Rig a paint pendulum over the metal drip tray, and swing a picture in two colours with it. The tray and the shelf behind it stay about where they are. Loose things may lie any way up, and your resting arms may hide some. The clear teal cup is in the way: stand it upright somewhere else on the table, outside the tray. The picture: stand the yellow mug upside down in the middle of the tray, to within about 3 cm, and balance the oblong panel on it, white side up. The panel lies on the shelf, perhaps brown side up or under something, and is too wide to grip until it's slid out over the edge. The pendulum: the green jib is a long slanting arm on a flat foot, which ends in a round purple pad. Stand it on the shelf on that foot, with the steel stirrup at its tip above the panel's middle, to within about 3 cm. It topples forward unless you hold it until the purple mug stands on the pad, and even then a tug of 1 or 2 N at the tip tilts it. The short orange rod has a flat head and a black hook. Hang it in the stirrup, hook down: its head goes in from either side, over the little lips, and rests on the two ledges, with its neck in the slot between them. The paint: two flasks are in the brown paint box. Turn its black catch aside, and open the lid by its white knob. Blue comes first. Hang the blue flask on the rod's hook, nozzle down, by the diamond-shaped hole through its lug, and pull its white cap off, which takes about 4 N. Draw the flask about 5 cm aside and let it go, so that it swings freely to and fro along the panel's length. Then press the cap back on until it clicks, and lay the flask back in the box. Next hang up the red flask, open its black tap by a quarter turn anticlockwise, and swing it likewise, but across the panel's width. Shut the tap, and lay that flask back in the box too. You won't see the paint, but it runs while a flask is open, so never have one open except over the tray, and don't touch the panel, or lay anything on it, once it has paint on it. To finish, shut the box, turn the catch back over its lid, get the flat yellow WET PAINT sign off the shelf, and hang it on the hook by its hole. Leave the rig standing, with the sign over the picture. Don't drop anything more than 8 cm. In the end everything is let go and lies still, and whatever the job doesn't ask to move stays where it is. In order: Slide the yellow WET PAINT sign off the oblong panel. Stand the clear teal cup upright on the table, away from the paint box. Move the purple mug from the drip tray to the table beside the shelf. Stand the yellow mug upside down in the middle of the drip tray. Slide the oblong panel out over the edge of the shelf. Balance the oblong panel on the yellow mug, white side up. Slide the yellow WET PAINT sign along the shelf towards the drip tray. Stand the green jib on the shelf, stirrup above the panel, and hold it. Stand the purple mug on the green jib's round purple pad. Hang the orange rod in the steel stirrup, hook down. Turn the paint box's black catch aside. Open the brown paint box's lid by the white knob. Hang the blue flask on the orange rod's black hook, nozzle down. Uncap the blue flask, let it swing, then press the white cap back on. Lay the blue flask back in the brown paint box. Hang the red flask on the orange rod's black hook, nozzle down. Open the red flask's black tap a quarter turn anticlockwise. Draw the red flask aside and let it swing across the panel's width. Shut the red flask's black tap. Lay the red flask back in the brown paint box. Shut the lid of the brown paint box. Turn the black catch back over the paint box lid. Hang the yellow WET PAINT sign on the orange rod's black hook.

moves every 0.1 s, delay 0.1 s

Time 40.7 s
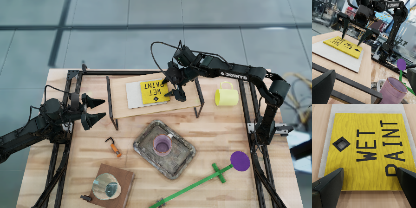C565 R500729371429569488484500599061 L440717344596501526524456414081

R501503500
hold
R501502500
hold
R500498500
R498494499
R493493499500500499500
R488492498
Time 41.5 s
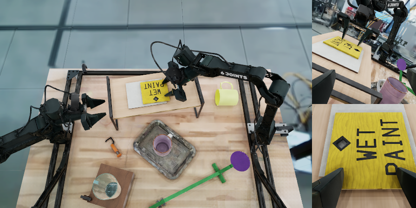C565 R500729371430570488484501599061 L440717344596501526524456414081

R486492497501500499500
R487493498
R486495498
R485497498500500500500
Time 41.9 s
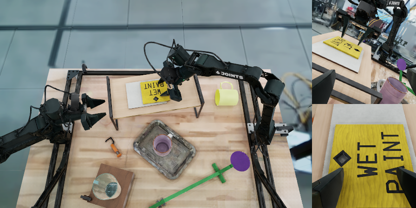C565 R495727370431572488484500599061 L440717344596501526524456414081

R485497497
R485497497501500499500
R484497497
R484496498500500499500
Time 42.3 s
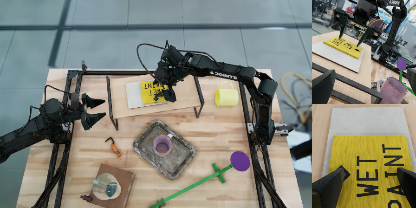C565 R488727369433573489484500599061 L440717344596501526524456414081

R487497498
R488497498
R486497497501500500500
R485497497
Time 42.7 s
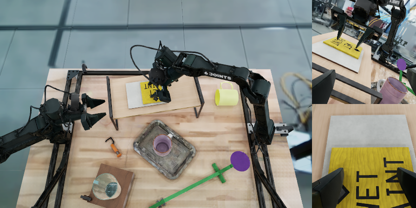C565 R483727368434574489484501599061 L440717344596501526524456414081

R485497498501500499500
R484498498
R485497497500499499500
R489498498
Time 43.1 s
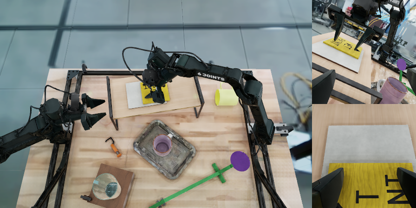C565 R478727367435575489484500599061 L440717344596501526524456414081

R489499498
R487501498501500500500
R485501497
R490499498
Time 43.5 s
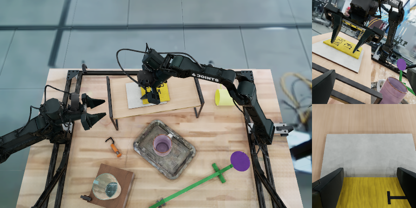C565 R472728366436576489483500599061 L440717344596501526524456414081

R495503499
R498507500
R499506501
R502501501500500499500
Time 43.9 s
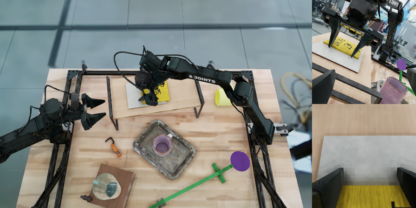C565 R471730366436576489483500599061 L440717344596501526524456414081

R504498500
R506498501501500498500
R507499502501500497500
R507499502
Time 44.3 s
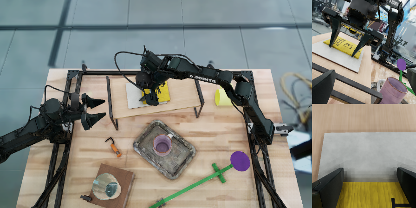C565 R473730366438578489483501599061 L440717344596501526524456414081

R506500501500500499500
R505499501501500498500
R505500501
R505499502
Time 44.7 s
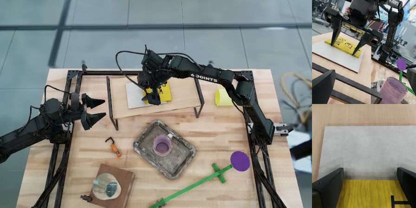C565 R476730366440579489483500599061 L440717344596501526524456414081

R504500501500500499500
R505501501
R504499501501500498500
R503500501
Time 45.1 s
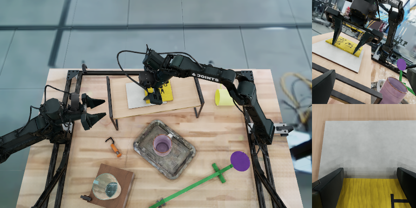C565 R477730367441580489483501599061 L440717344596501526524456414081

R503500501
R503500501
R504501500500500498500
R504501501
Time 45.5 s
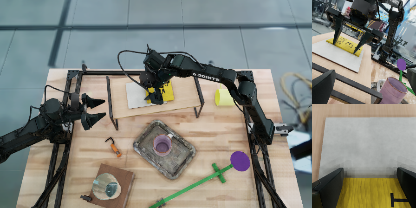C565 R478730367442581490483500599061 L440717344596501526524456414081

R504501501
R505502501500500498500
R505501501
R503500501
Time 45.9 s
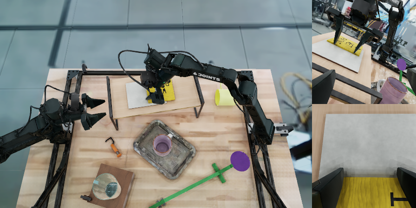C565 R480730367444582490483501599061 L440717344596501526524456414081

R502502500
hold
hold
hold
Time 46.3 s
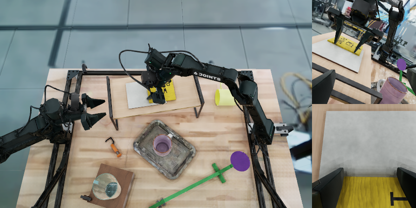C565 R480730367444582490483501598061 L440717344596501526524456414081

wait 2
R502501500500500499500
R504501501500500498500
R508502501500500497500
R511502503500500496500
R513502503500500495500
R514502503501500495500
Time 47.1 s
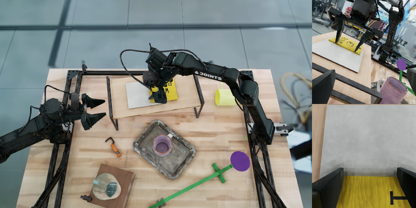C565 R483730368447584490482501598061 L440717344596501526524456414081

R515503503501501495500
R515503503501501495500
R509502503500500497500
R508503501500500497500
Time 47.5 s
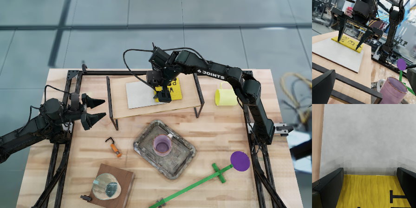C565 R488730369451587491483501599061 L440717344596501526524456414081

R509502502500500496500
R510503502500500496500
R510503502500501496500
R509503502500501497500
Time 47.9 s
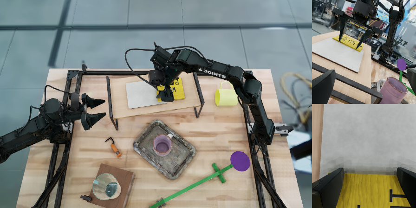C565 R492729369455589491482501598061 L440717344596501526524456414081

R509503502500501497500
R508503502500500497500
R507503502
R506503502501500497500
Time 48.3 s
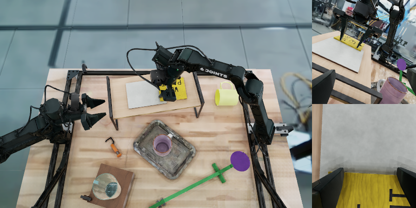C565 R495729370457590491482501598061 L440717344596501526524456414081

R506503501
R505502501
R506503502500501498500
R506503502
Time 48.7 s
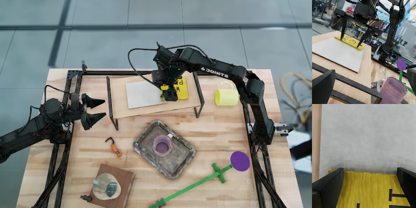C565 R496730370459591492482500598061 L440717344596501526524456414081

R504503501
R504503501499500498500
R505503501
R505502501500500497500
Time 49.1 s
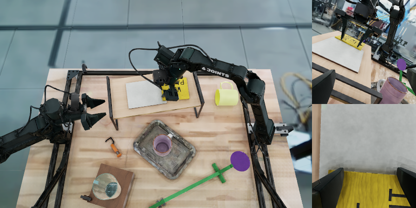C565 R498730370460591492482501598061 L440717344596501526524456414081

R505503501
R506503502
R506504501
R505503501500501498500
